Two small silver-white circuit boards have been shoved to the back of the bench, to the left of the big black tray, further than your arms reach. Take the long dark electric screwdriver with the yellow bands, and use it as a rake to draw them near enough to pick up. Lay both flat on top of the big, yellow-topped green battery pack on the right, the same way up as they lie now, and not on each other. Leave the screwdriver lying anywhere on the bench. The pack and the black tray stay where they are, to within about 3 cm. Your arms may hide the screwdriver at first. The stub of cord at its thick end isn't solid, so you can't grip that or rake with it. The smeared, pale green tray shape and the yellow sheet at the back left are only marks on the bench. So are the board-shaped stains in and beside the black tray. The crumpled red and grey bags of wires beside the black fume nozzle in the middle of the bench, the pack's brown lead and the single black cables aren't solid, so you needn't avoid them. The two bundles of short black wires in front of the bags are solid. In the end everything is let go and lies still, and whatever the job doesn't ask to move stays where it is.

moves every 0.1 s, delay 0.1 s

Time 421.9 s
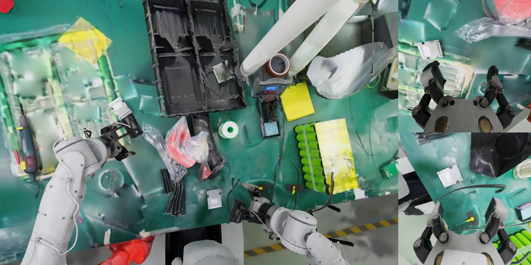C580 R571724199459590516522492597103e653678135 L470728256534592521552500415102e436658166

R477512490497488497500e495507527 L488504536501496500500
R477514492497488496500e496505532 L492507536500496500500
R481513494497489496500 L497506534500496500500
R487508496498493498500 L498503522e510492521
R489507498499495499500e500499521 L500503517500498499500e507490518
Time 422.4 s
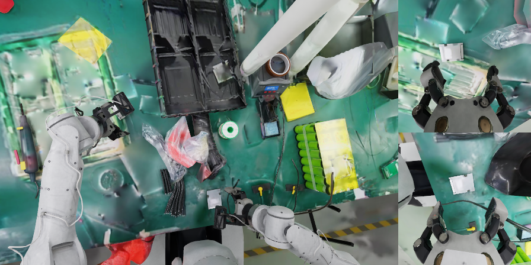C580 R562729194462592505504496600103e649682146 L466731271534591524558500418102e443657179

R489508498499494498500e502497525 L498506516
R492508499499494497500 L500506517500498501500
R493506500499496498500 L502504514
R493505499498496499500e500497518 L501503511
R494504499499497499500e504494521 L501502509499499500500e506491512
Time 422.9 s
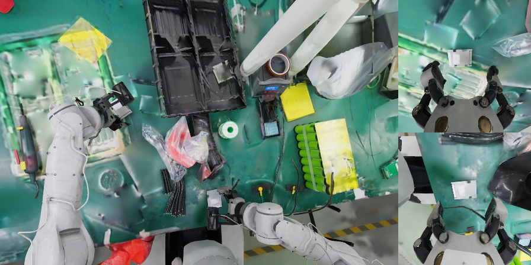C580 R557733192464593499495499600103e647682153 L465733278532591525560501420102e447655186

R498504501500497499500 L501502507e504491511
R498504500 L498502507
R497504500499498499500 L499502506
R496503500e503494518 L501502506500499500500
R496502500500498499500e505491520 L501502506
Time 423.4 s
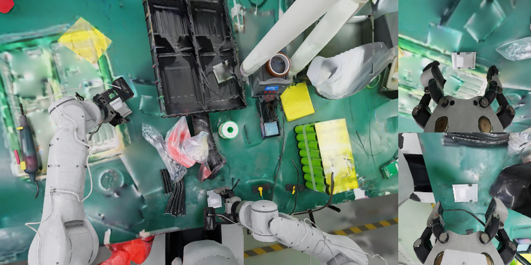C580 R555734192465594497492500600103e647681159 L465734282532592524561500420102e450652191

R501502501 L501502503
hold
Le497495501
Le497495501
L497500500
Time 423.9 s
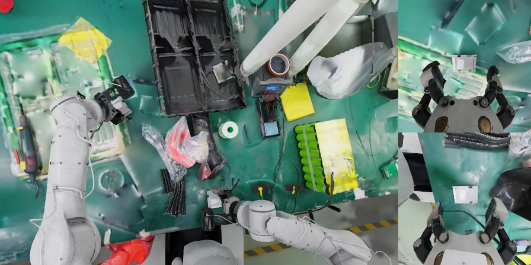C580 R555734192466594497490499600103e648679163 L465734282532591524561500421102e451651192

hold
hold
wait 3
R500506500500500500491 L500506500500500500493
R500512500500499500491 L500512500500500500493
R500517500499498500494 L500517498500500500494
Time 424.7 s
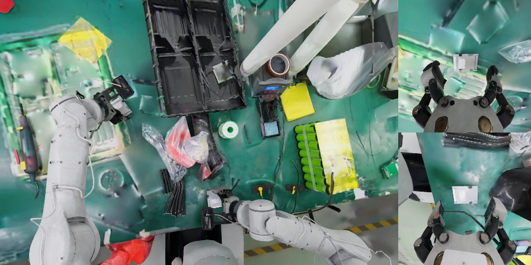C580 R555737193466594497490500599095e648679163 L465737283532591525561501421096e453651193

R499517499e502497507 L500517498
R499515499e502496508 L500516498
R501508501 L501510498
R501507501501499500500 L501507499
R500507501 L500508500e510496508
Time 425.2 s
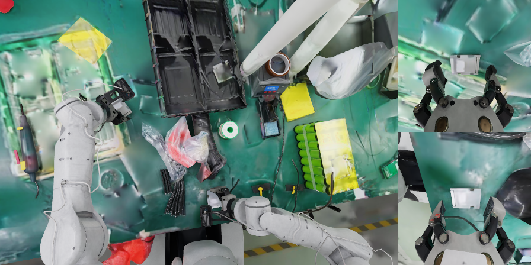C580 R555743193466594496489500599095e649678164 L465743283532591526561500421095e457652196

R501508500 L500508499e511496508
R500507499 L497507499
R499506499500499500500e500498505 L499507499
R498506499e500498506 L501507499499501500500
R500506501 L501506499e520498510
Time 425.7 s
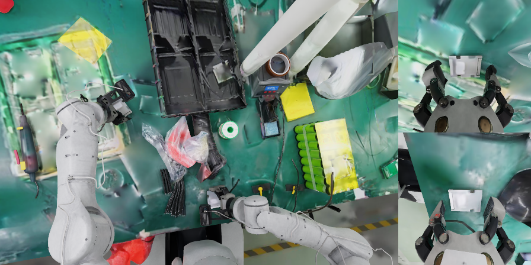C580 R555746192466594496488500599095e649678165 L465746282532591525561500420095e461651198

R501504501 L500503500
R500501500500499500460 L498502499500500501460
R500500500500499500460 L500501499500501500460
R500500500500500500460 L501501499500501500460
R499500500500500500460 L501501498499500500460
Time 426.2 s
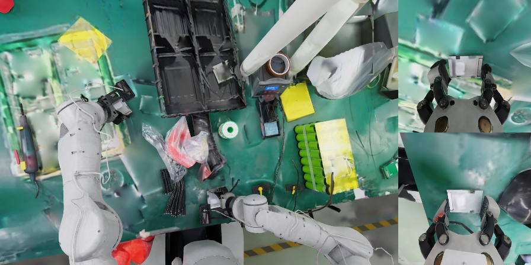C580 R555747193466594496487500599076e649678166 L465747283532591525560501420076e465651200

R499500500500500500460 L501501499499500500460
R499500500500500500460 L501501499500500500460
hold
hold
hold
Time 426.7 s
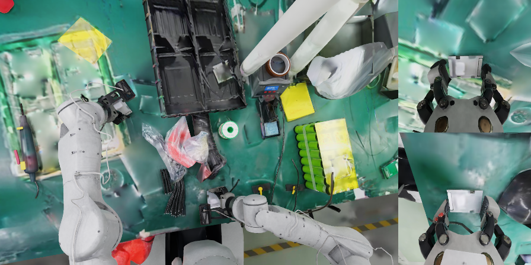C580 R555747193466594496487500599076e648678166 L464747283532591525561501420076e464651200

Le504500502
Le504500502
Le505499502
Le505499502
Le505500502
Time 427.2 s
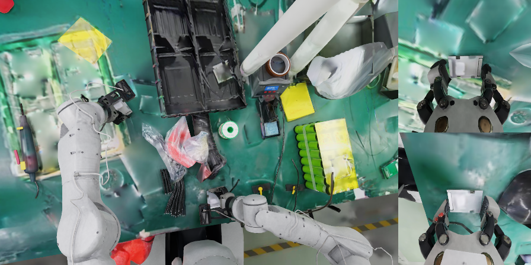C580 R555747193466594496487500599076e648678166 L465747283532591525561501421076e464651200

Le505500502
Le505500502
Le505500502
Le505500502
Le506500502
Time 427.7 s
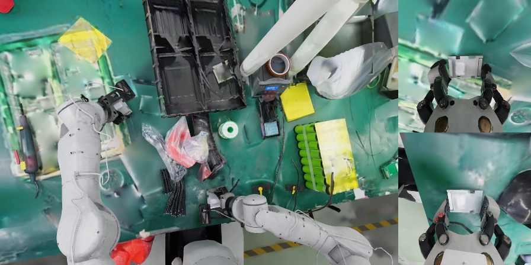C580 R555747193466594496487500599076e649677165 L465747283532591525561501421076e460650198

R507488501500504500490 L500489491499502500490
R514476502500508500490 L500477483499504500490
R522462505500512500490 L502462472501506499490e431490459
R527455506501515500490 L507456466501507499490
R527459510501514501490 L511469464500507500490
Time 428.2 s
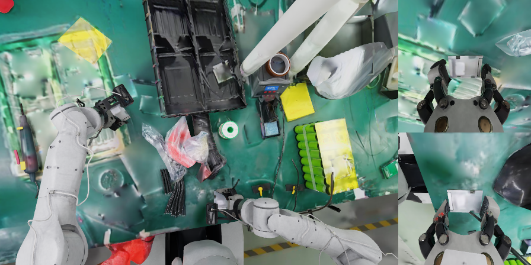C580 R563734195467594501504501600076e656673164 L464734273533592523557500418076e443648187

R525468511501511501490 L514481467501506500490
R524474513501510500490e521476501 L516488468500506499490
R524477514501510500490e521475502 L516493467500505499490
R525479518501510500490 L518497467500505500490
R526480519501510500490 L520500465499505500490
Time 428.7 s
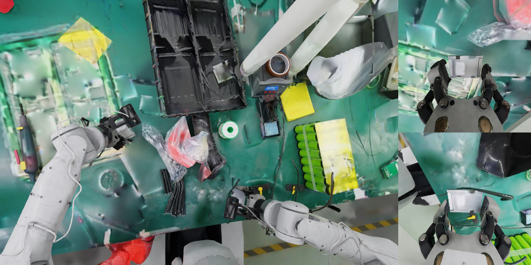C580 R576721202467594507525501597076e666662162 L473728256535591520549501413076e430642173

R518486514502507500490 L514500476499503500490
R518487514502507499490 L514500475500503500490
R522484516500509500490 L516500471500504500490
R527481521501510500490e515474498 L520501464499505500490
R519487516502507500490e511479500 L514501475500504500490
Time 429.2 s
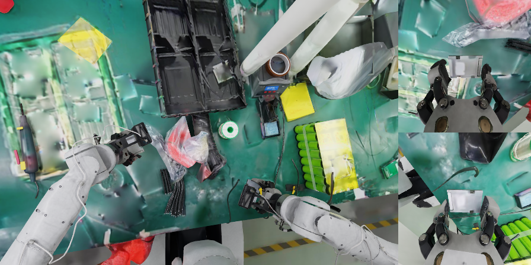C580 R586714210468594513539501592076e672653160 L481728243536591518544500410076e426640166

R520488515501507499490 L514501475500504500490
R522486515500509500490 L516500471500504500490
R528482521501511499490 L520500465499505500490
R520487515501507499490 L513500475499503500490
R520487516501507499490 L513500475500503500490
